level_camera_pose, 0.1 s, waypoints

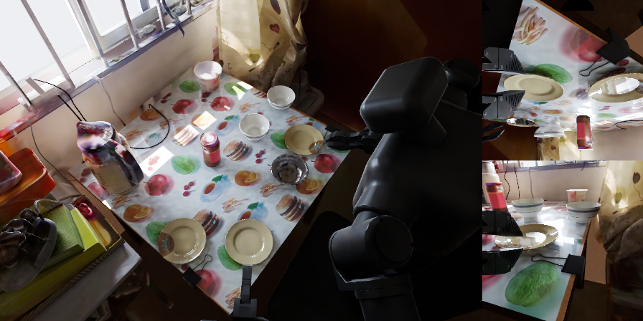R 322 945 734, -81 47 35, 43 88 -19, 20. L 13 942 262, 6 51 86, 4 -86 51, 27. Camera 996, 0 82 57, 100 0 0
R580736433419547535543588481020 L503735315506551586504414551027

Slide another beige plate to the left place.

R584731434419548534544588481021 L503736315505551586503414551026
